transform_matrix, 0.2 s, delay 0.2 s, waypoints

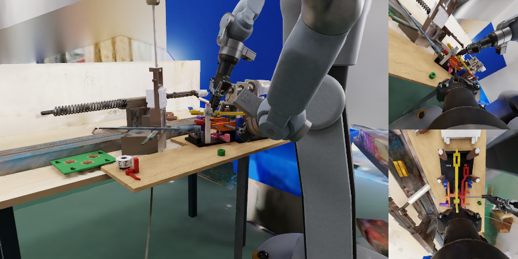R 331 6 116, 20 29 -94, -81 58 1, 9. L 202 70 80, 53 -78 -35, -40 -59 71, 15. Camera -71 926 307, 44 -86 -25, -89 -45 0
right matrix: -0.550 -0.811 0.198 0.331 -0.757 0.585 0.291 0.006 -0.352 0.010 -0.936 0.116; gripper: 0.009
left matrix: 0.752 -0.396 0.526 0.202 0.234 -0.586 -0.776 0.070 0.616 0.706 -0.348 0.080; gripper: 0.015

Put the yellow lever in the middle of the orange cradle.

right matrix: -0.548 -0.813 0.196 0.329 -0.761 0.582 0.286 0.005 -0.347 0.007 -0.938 0.110; gripper: 0.000
left matrix: 0.758 -0.393 0.520 0.202 0.225 -0.592 -0.774 0.070 0.613 0.704 -0.360 0.080; gripper: 0.000
